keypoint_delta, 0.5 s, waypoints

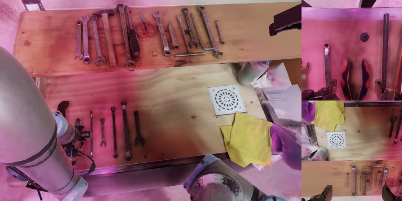R 327 319 353, -8 87 48, -99 -3 -12, 88. L -246 873 262, -2 99 17, -99 0 -13, 71. Camera 902, 6 88 46, 100 -7 0

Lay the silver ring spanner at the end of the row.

R500500500504500501496500499 L509333505504500499495501498
